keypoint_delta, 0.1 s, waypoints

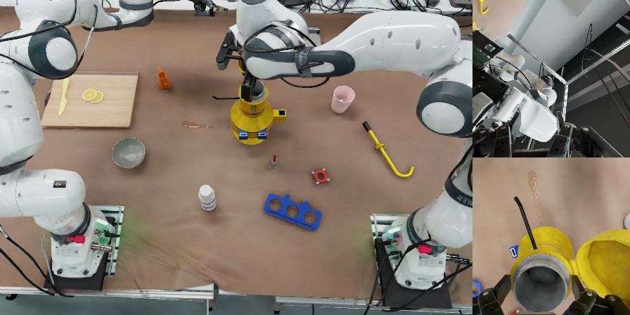R 46 921 688, 0 100 -1, 29 1 96, 84. L -31 693 830, 81 -18 -56, 26 -75 61, 52. Camera 1158, -1 90 44, 100 1 0

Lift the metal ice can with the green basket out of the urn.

R503496498501500506499499497 L500501501499499499499499499
